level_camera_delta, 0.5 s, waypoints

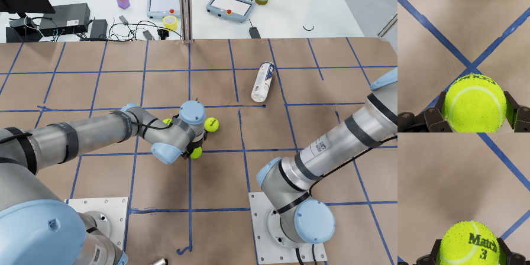R 871 822 487, 0 100 0, 67 0 74, 63. L -13 831 321, 0 100 -1, 68 1 73, 64. Camera 888, 1 90 44, 100 -1 0

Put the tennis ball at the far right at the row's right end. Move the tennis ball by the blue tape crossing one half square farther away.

R500499500500500500462 L496500552501499500461
